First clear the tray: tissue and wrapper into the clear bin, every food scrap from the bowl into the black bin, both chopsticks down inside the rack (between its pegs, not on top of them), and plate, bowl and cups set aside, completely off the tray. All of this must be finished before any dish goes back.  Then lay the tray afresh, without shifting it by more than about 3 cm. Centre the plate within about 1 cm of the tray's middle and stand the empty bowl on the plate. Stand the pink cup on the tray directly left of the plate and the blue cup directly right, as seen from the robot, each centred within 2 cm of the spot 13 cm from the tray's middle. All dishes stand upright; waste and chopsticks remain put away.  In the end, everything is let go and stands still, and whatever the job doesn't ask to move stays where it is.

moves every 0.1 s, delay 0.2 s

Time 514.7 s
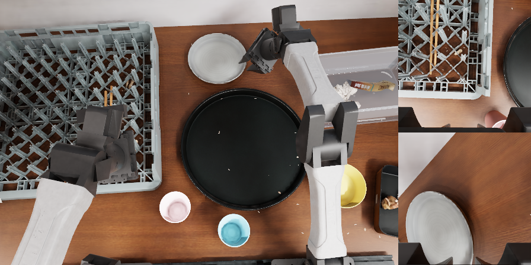C569 R521714382467583545575552459031 L448682290499593537599496512037

R486527513 L519513457497495502500
R486526513502500501500 L515514462497496502500
R489529509501500500500 L515515465497498503500
R491533504499500500500 L515515467497500503500
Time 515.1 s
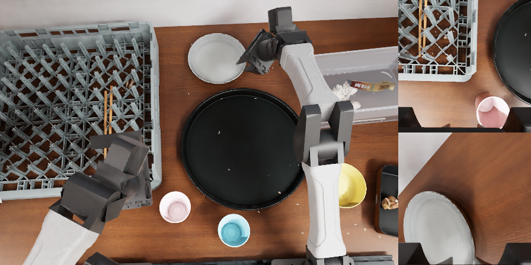C569 R519717383467583545575552459031 L456682277502592539599494510037

R492533503499500500491 L513513473497501503500
R492536501498500500491 L509510480498501502500
R493537501497500500490 L501510489498498503500
R492536501 L497511495498497504500
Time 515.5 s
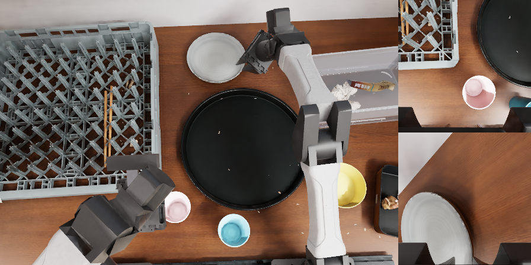C569 R519718384467583546575552459021 L464682267507592539600492503037

R492534501498500500490 L495512497498497505500
R492532501 L495512497497498505500
R492530501499500500489 L495512497497498505500
R493530500 L494512497497498505500
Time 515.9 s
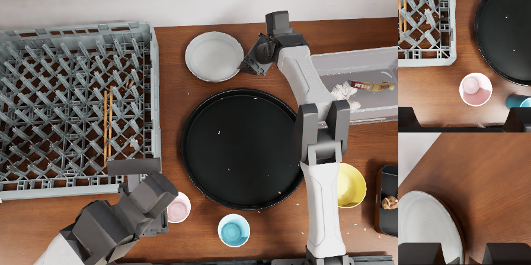C569 R519720383468583545575552459008 L465682266507592539599491504037

R493528499 L494512497497499505500
R493528499 L494512498497499505500
R494514494495500500500 L495512498497499505500
R495500488493500499497 L495512497497499505500
R495492485492500499497 L495512497497499505500
R494480494497500500497 L495512498497499505500
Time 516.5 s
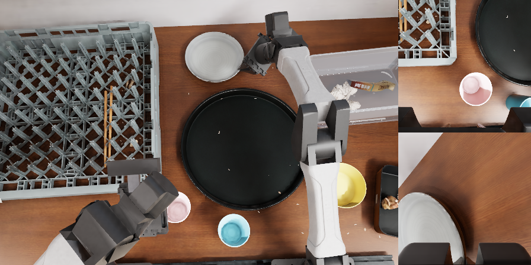C569 R518721383467583545575552458004 L465682266507592539599491504037

R492467507504500501497 L495512498497499505500
R491456519510500502497 L495512498497499505500
R497453508513502502497 L495512498497499505500
R504455493514504503497 L495512498497499505500
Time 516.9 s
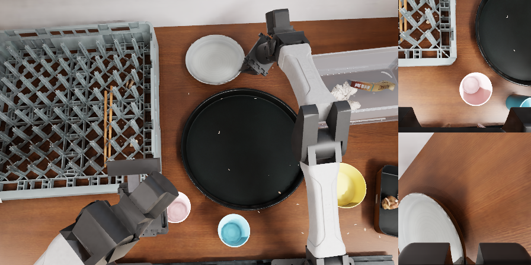C569 R519717381468585542575550456004 L465682266507592539599491504037

R504468489510504502497 L495511498497499505500
R503472492510504503497 L496509499498499504500
R500477496510503503497 L498505499
R502486480505503502497 L499503500
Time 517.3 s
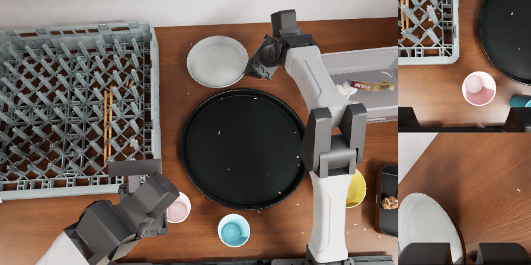C569 R520708374469584545575551457004 L464684266504593538600494505037

R502488485504503502497 L500503499
R503485485506503502497 L500503499
R504482484508504502497 L500503499
R506482477507504502497 L499503499
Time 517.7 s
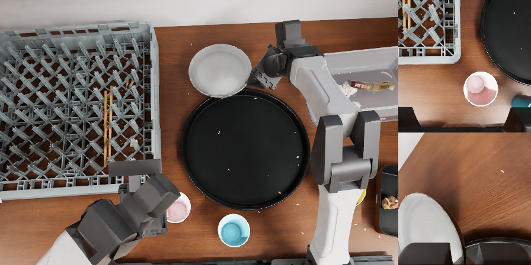C569 R522708363470586542574549454004 L464684266503592538600494505037

R505481487508504502497 L499503499
R507481490511505503497 L499503499
R510484488512507503497 L499503499
R514486479511508503497 L500502499
